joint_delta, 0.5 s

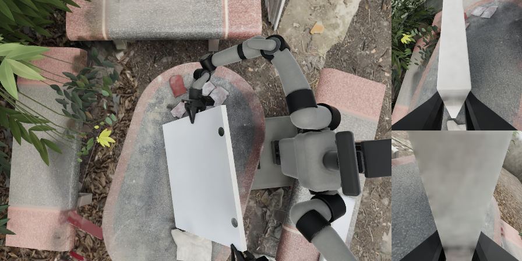R joints -41 69 -61 -81 41 -63 -55, 412 -195 252, 12 96 -24, 85 3 52, 22. L joints -22 133 -42 -120 50 -69 -44, 309 285 380, 30 -83 -48, -86 -1 -52, 22. Camera 419 -88 1390, -1 -6 -100, -100 9 0

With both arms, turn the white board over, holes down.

R457638392334538516525478 L448593444463661503291478
